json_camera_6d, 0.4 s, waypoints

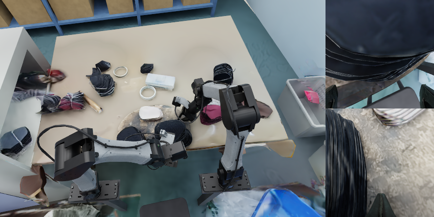R 84 57 945, -61 58 54, 18 -56 81, 0. L 10 206 845, 13 16 98, 97 20 -16, 83. Camera 861, -2 -54 -84
{"right": {"position": [0.084, 0.057, 0.945], "rotation": [-0.768, -0.595, -0.236, 0.182, -0.557, 0.810], "gripper": 0.000}, "left": {"position": [0.010, 0.206, 0.845], "rotation": [0.218, -0.967, 0.130, 0.968, 0.197, -0.157], "gripper": 0.083}}

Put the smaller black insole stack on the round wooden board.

{"right": {"position": [0.080, 0.078, 0.952], "rotation": [-0.773, -0.599, -0.208, 0.185, -0.527, 0.829], "gripper": 0.000}, "left": {"position": [0.005, 0.207, 0.856], "rotation": [0.236, -0.960, 0.152, 0.966, 0.215, -0.143], "gripper": 0.083}}
